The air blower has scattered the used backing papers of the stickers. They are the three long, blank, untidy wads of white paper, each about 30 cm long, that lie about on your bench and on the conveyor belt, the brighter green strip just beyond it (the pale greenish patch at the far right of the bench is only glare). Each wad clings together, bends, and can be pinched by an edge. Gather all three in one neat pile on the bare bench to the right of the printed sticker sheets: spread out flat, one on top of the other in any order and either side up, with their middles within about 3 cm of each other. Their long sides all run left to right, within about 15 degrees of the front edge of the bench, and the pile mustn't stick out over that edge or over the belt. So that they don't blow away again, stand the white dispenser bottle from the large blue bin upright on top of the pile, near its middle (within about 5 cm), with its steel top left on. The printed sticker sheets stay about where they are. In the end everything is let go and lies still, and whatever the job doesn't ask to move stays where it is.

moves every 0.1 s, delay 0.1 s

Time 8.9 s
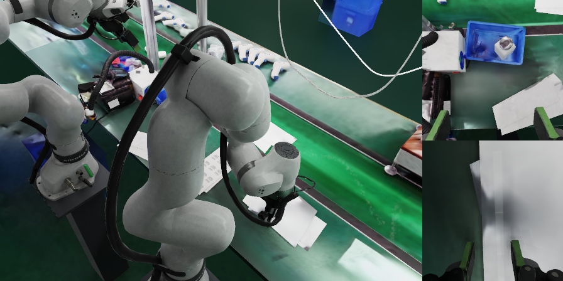C544 R554757415501600500572499569039e500597386 L429665541533589531569499427085e334618426

R497501500
R497500500
R498500501
R498499501
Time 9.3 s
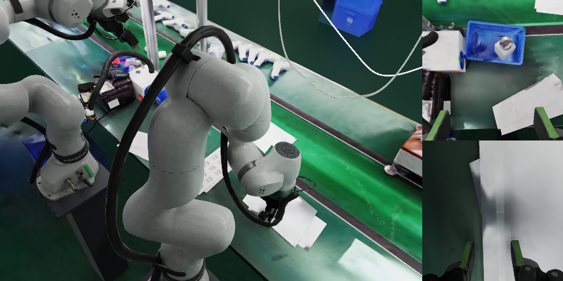C544 R554758415500600499572500569039e501597387 L429665541533589531569499427085e334618426

hold
hold
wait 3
R499493501
R499487501
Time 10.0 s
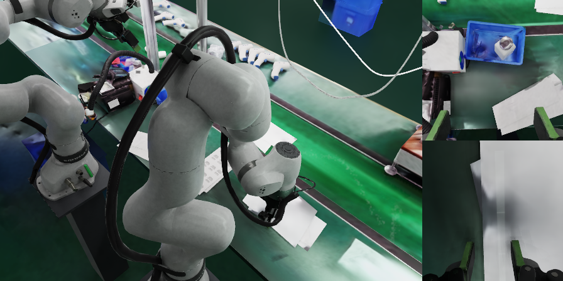C544 R553758415500600499572501570039e501597387 L429665541533589531569499427085e334618426

R499472501
R498458501
R495442510503502501500e490485397
R492429520505504502500e484489390
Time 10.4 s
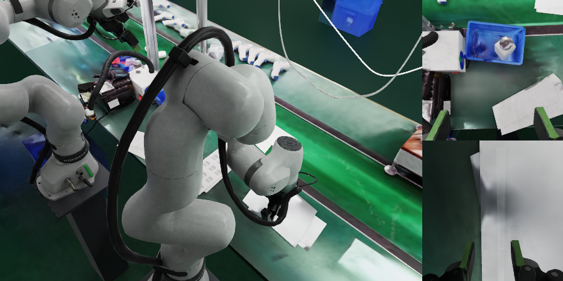C544 R555752415501600496570502571039e500595379 L429665541533589531569499427085e334618426

R492439546507506502500
R494455566508507502500
R495476579506508502500
R493494587503508503500
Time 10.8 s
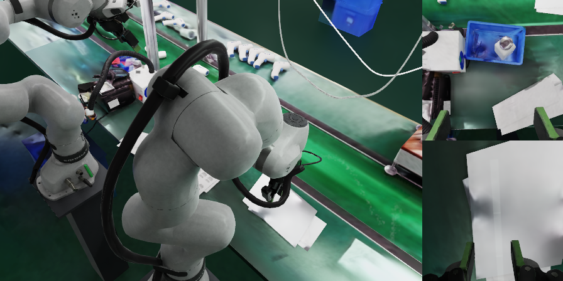C544 R554735427498600504574499567039e497593360 L429665541533589531569499427085e334618426

R496504590501508502500
R502509590499506501500
R506511589499506501500
R508511588499505501500
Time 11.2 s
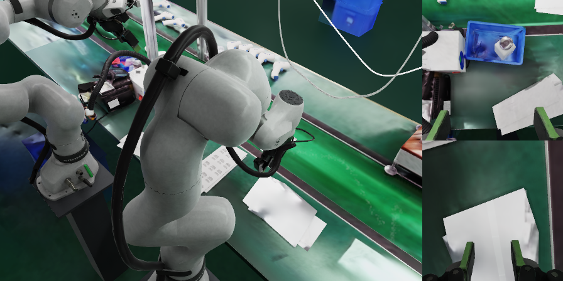C544 R550732450493599511579499561039e497593373 L429665541533589531569499427085e334618426

R509510589500506501505
R509510589500506500505
R509510590501506501505
R508510591501507501500
